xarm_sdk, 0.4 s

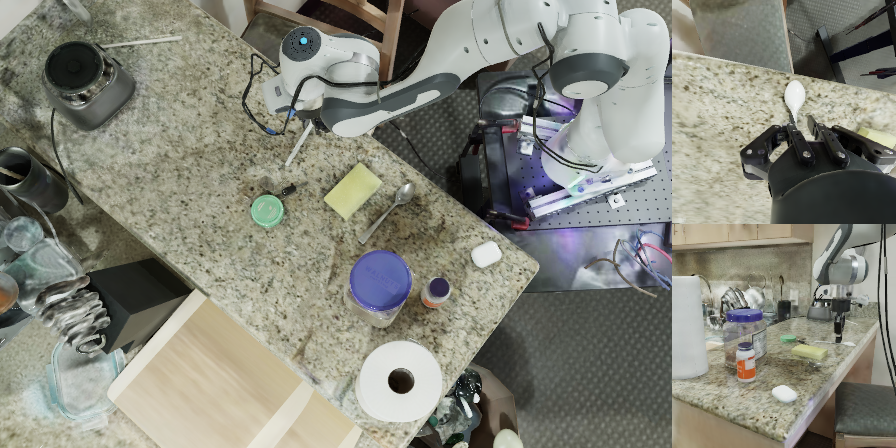R 625 -43 26, -2 0 -100, -85 53 2, 29. Camera 601 573 1401, -1 -27 -96, -100 4 0
arm.set_servo_cartesian([625.0, -42.9, 25.6, 179.0, -0.8, -121.9])
arm.set_gripper_position(278)

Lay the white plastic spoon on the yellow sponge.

arm.set_servo_cartesian([634.5, -43.2, 14.9, 180.1, -0.3, -121.7])
arm.set_gripper_position(269)
